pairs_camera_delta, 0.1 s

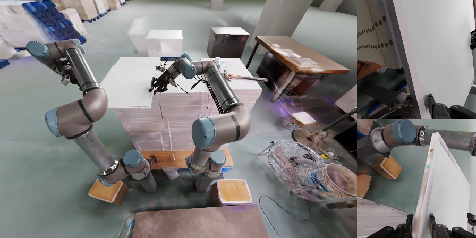R -177 -187 836, -76 58 29, -56 -36 -74, 28. L -550 -171 812, 68 62 39, 67 -31 -68, 28. Camera 567, 1 -66 -75

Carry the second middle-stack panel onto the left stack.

R: position x=-1 y=-1 z=-1 rotation rx=+0.0 ry=-0.4 rz=+0.4 grip=+29 | L: position x=+1 y=+0 z=-1 grip=+39
